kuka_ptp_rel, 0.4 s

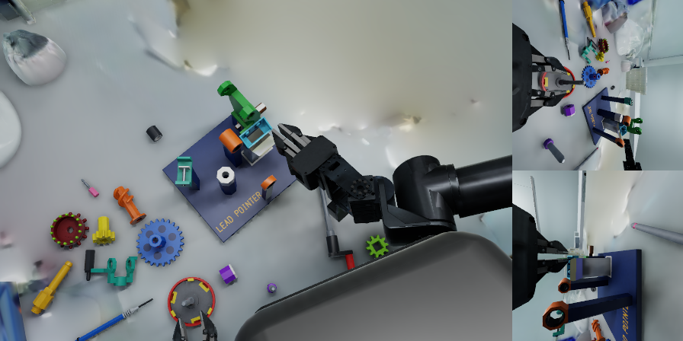R joints -33 -53 91 -114 126 10 48, 395 -100 148, 86 30 -41, -34 94 0, 11. L joints 63 23 -19 -112 5 -17 24, 129 182 72, 86 -4 -50, -5 -100 -1, 34. Camera 164 42 907, 23 -9 -97, -36 -93 0

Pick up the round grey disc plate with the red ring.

R: GRIP(9.7)
L: PTP_REL {A1 -1.56, A2 -0.37, A3 -0.17, A4 0.54, A5 0.34, A6 1.00, A7 -0.27}
L: GRIP(33.5)
